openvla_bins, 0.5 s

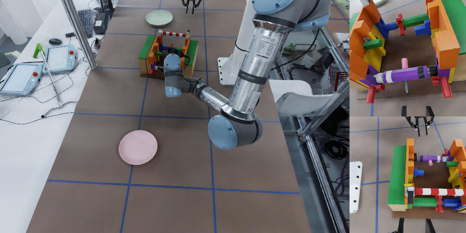R 97 -666 1372, -10 91 40, -98 -17 13, 35. L -35 -259 1283, -9 -4 100, 94 31 9, 31. Camera 1026, 0 -58 -82

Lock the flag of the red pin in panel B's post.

128 128 128 128 128 128 100 148 131 132 128 130 127 92
